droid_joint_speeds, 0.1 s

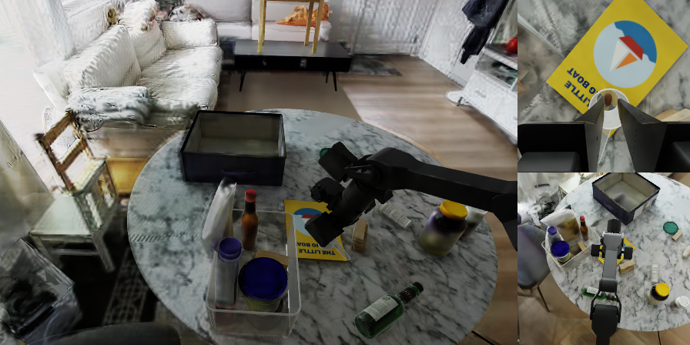R joints 1 138 121 -57 0 0, 536 12 61, 28 1 -96, 3 -100 0, 16. Camera 289 462 608, 59 -51 -62, -63 -77 4

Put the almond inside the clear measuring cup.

[0.01, -0.25, 0.03, -0.28, 0.00, 0.01, 0.72]
